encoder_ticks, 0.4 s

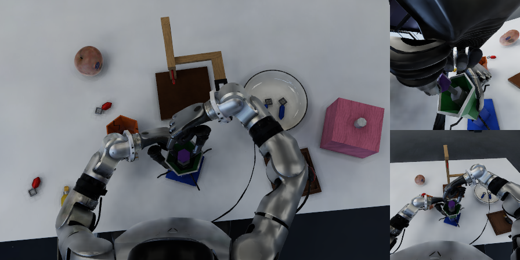R joints -69 -40 75 32 43 -51 68, 221 -16 182, -70 5 -71, -6 -100 0, 25, tips -12 -77 136, -11 -114 134, 0 -77 86, 15 -79 83, 27 -83 74. L joints -17 27 -29 8 4 -19 -48, 225 -5 91, -63 -60 -50, 68 -73 1, 53, tips -4 65 135, -6 132 132, 6 81 79, 21 84 75, 35 84 71. Camera 69 -38 956, 26 0 -97, -1 -100 0
1267,1597,2902,2408,2539,1464,2817,25,-12,-77,136,-11,-114,134,0,-77,86,15,-79,83,27,-83,74,1857,2351,1715,2134,2093,1828,1505,53,-4,65,135,-6,132,132,6,81,79,21,84,75,35,84,71

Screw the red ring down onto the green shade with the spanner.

1291,1404,2926,2126,2409,1666,2527,15,-12,-77,136,-11,-114,134,0,-77,86,15,-79,83,27,-83,74,1857,2351,1716,2134,2093,1828,1504,43,-4,65,135,-6,132,132,6,81,79,21,83,75,35,84,71
